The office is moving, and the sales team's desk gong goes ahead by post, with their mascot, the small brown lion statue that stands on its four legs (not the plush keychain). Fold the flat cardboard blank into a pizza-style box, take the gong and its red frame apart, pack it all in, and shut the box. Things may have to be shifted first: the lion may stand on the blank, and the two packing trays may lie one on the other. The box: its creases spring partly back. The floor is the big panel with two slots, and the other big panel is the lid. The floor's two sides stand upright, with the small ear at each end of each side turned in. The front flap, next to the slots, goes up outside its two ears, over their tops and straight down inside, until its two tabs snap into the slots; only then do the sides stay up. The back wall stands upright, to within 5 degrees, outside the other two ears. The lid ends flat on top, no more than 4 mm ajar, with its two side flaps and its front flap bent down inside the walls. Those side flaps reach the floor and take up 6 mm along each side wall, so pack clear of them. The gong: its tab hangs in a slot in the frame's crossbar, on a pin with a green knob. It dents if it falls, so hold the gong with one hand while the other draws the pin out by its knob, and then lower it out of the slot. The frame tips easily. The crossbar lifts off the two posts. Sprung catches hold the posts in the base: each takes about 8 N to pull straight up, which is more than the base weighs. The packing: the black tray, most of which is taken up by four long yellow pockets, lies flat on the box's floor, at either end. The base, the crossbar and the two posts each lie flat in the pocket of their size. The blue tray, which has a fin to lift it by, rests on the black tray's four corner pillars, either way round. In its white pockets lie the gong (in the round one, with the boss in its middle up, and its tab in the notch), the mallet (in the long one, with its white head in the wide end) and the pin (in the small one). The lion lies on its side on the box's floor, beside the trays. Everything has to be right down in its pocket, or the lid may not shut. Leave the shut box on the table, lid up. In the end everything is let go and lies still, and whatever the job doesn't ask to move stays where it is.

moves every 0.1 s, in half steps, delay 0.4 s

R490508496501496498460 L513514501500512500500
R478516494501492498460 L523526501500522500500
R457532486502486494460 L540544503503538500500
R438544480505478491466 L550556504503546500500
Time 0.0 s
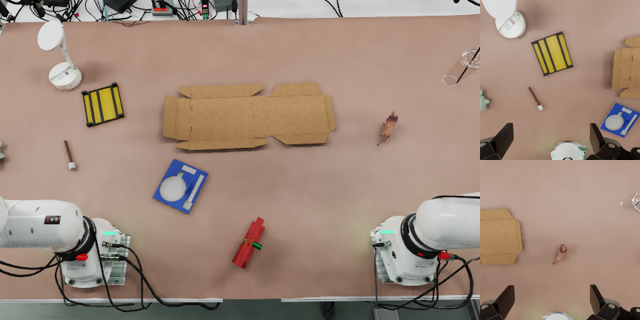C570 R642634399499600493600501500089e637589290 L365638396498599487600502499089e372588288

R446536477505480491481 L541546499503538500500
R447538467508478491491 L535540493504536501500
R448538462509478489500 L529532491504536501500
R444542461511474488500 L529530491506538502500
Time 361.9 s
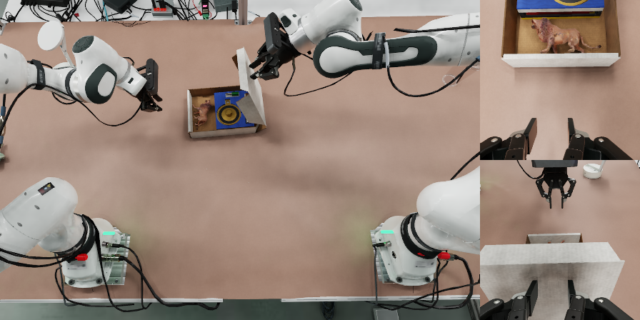C570 R507698399431572497494499600040e649626341 L422738393531595502507500400040e353602316

R414532507
R434528511
R429536512
R421542511
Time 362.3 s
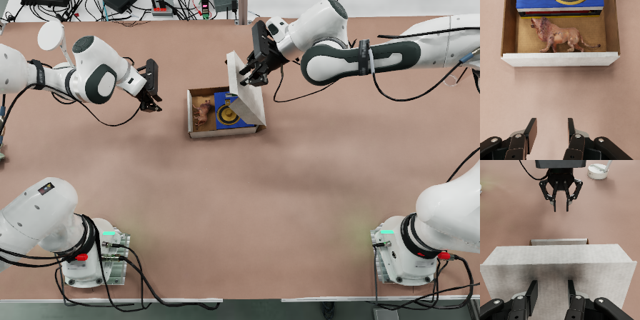C570 R498701395431572495493500600040e643627342 L421738393531595502507500400040e353601316

R438534513
R431542512
R430548510
R430556513
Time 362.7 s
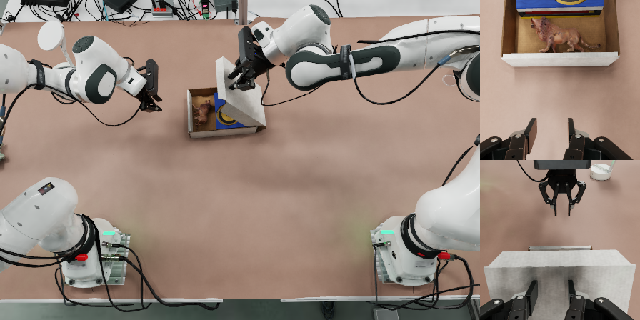C570 R489705394431572495493500600040e634630344 L421738393531595502507500400040e353601316

R429562512
R433564513
R440566514
R447564515
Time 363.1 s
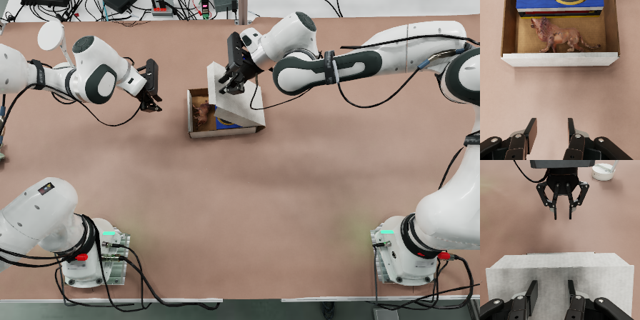C570 R480710393430572494493501600040e626634346 L421738393531595502507500400040e353601316

R454564516
R460562515
R466560515
R467560514
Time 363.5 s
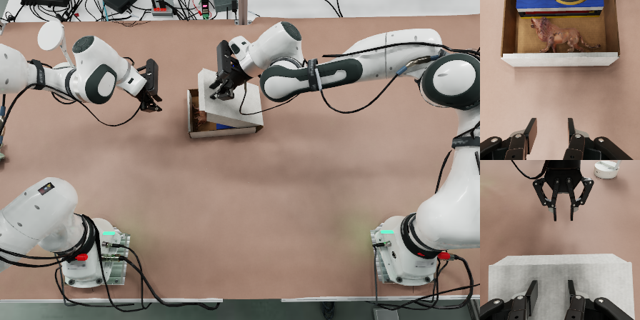C570 R472718393430571494493501600040e618640347 L421738393531595502507500400040e353601316

R470560513
R470558513
R473558513
R475554513
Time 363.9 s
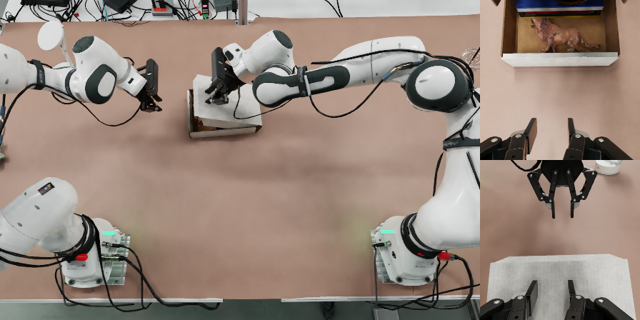C570 R467725393430571494493502600040e613646347 L421738393531595502507500400040e353601316

R478550513
R479548511506496500500
R481548513506496500500
R481546513506496500500
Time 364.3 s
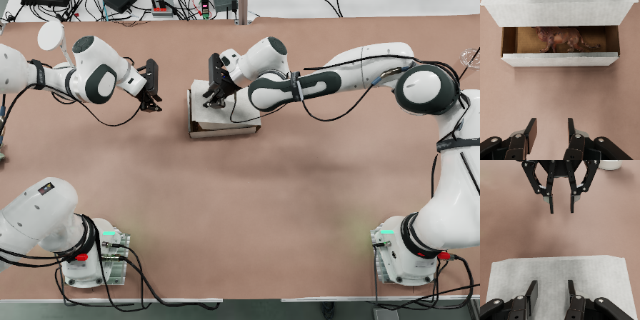C570 R464731393430571494494502600040e609651347 L421738393531595502507500400040e353601316

R482546511507496501500
R485538511507496501500
R485536511507496501500
R488534511508496499500
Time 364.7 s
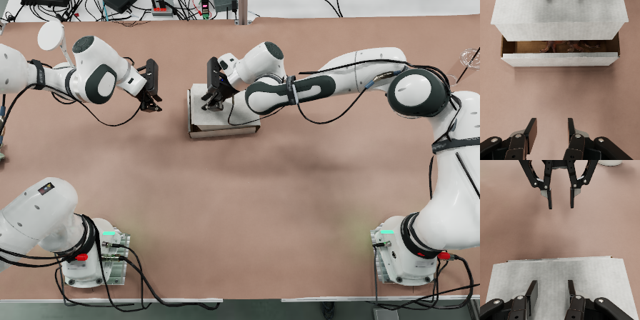C570 R462736393430571494494503600040e607654347 L421738393531595502507500400040e353601316

R488532511508496499500
R488532511507496498500
R486534509507496498500
R488532511506496500500
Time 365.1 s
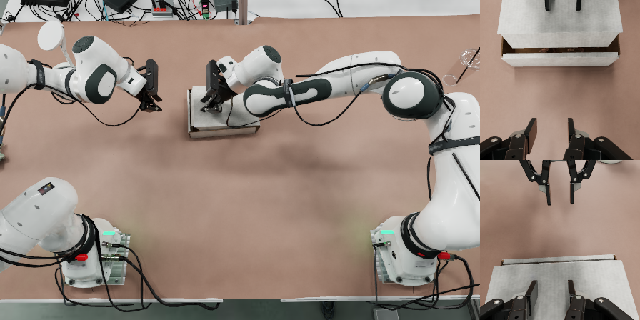C570 R461739393430571494494503600040e605657347 L421738393531595502507500400040e353601316

R489530509506494500500
R492526509506494500500
R495522509506494500500
R495518509506496500500
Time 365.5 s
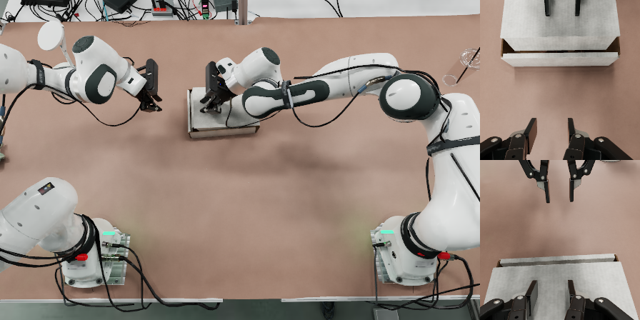C570 R460741393430571494495503600040e604658347 L421738393531595502507500400040e353601316

R495518506506494500500
R495516506506496500500
R496512502
R497506500
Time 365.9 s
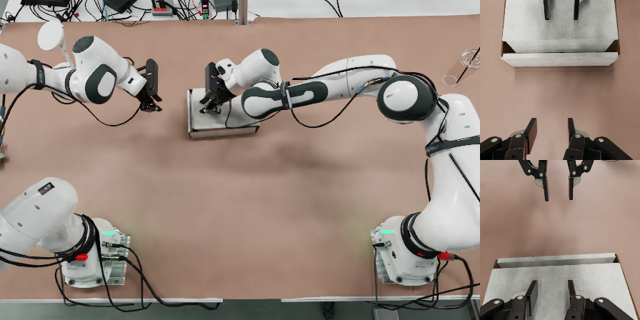C570 R460742393430571494494502600040e604660347 L421738393531595502507500400040e353601316

hold
R503502497
R503502497
R503502497
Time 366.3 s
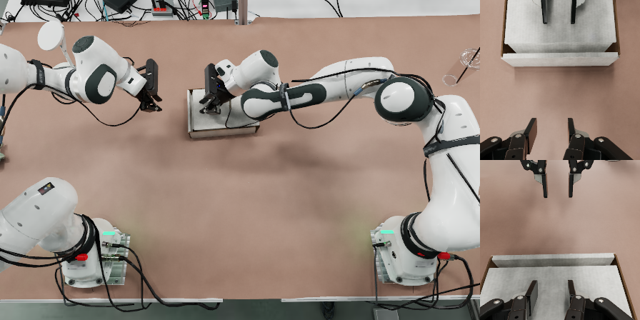C570 R459744394430571495493500600040e603662347 L421738393531595502507500400040e353601316

R503502497
R503502497
R503502497
R503502497
R503502497
R503502497
R515490498
R530476499
R550460501
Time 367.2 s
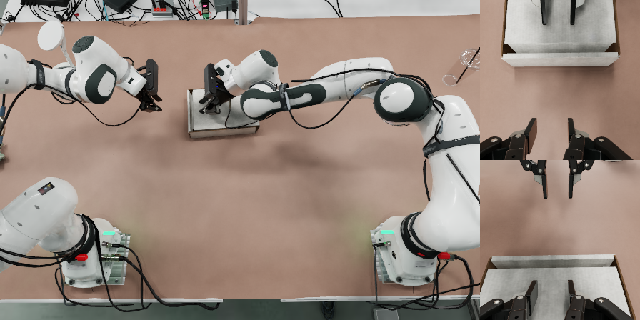C570 R459744394430571495493500600040e603662347 L421738393531595502507500400040e353601316

R572444502
R595446501
R613452498
R614464491
R617474488 L508508499
R615478487 L517514499
R615480487 L527522500
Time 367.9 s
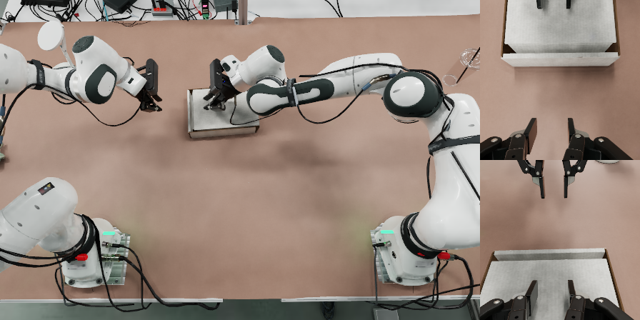C570 R465741397429570495493500600040e609660349 L421738393531595502507500400040e353601316

R590480486 L523520501
R591480487 L527526502
R596480488 L529530507
R604480490 L532534509
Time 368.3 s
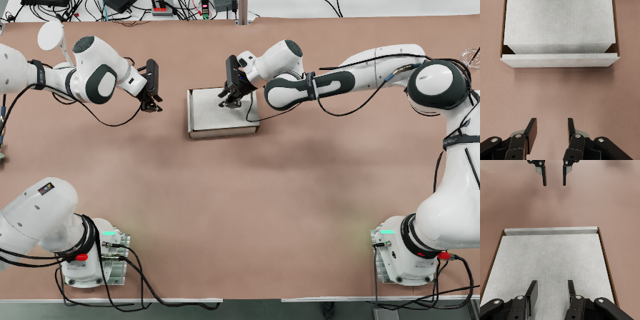C570 R480739398430571494492501600040e622654352 L422738393531595502507500400040e353602316

R587482491 L526528510
R593482491 L528528511
R597484489 L528530514500500503500
R607484490 L529534515
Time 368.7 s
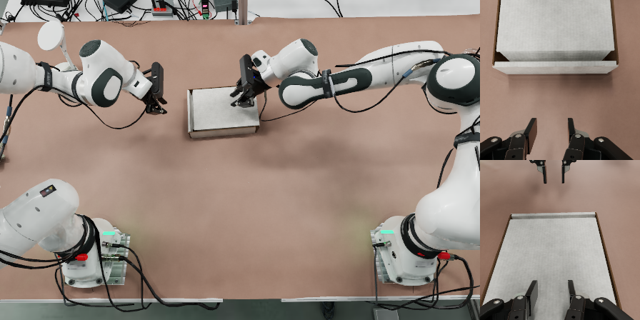C570 R491739398430571493492501600040e632652352 L426741392532595502507499400040e355603319

R587484489 L524528515
R594486489 L531532514
R598486488 L536538513
R587488486 L531536514
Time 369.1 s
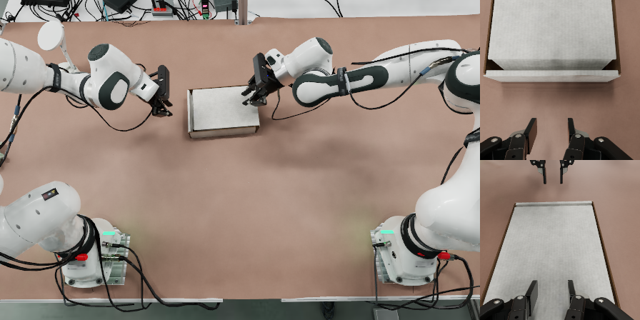C570 R502739400429570493491501600040e642650352 L431744391532595501508498400040e357605322

R575500484 L532534512
R564512482 L529530512503500503500
R543530479501500493500 L524522515
R527544481 L518518516
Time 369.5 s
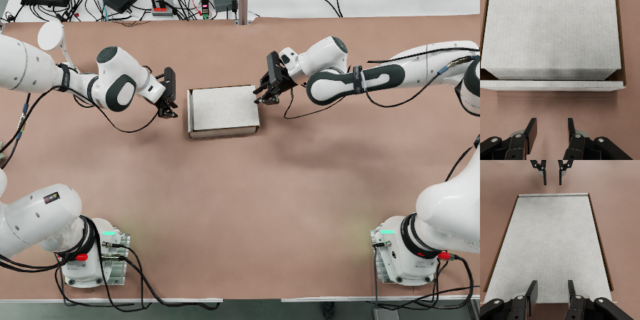C570 R513738401428570494492501600040e652649350 L435748391532595501508498400040e360607326

R514556483 L517512514
R506560487 L514510515
R492546491 L514510515
R481532497 L515510513
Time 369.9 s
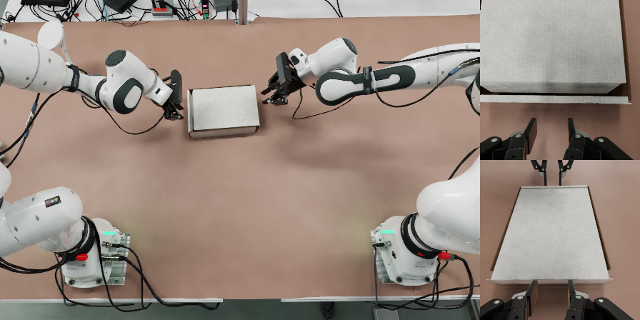C570 R520740401429570494492500600040e657649349 L440751391533595501509498400040e363609329

R473518503502506504500 L509512514
R471510509502506504500 L505512512
R475506510503506503500 L501512511
R478504510503506503500 L498512511
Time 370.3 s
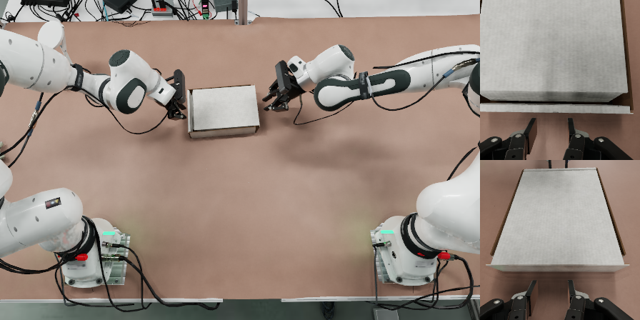C570 R522748398431572492490501599040e655650350 L443751391533595501509498400040e364610330

R482502511503508503500 L498512511
R484500510502508504500 L499510510
R484500510500508503500 L502506507
R484500510500508503500e480494501 L502502504
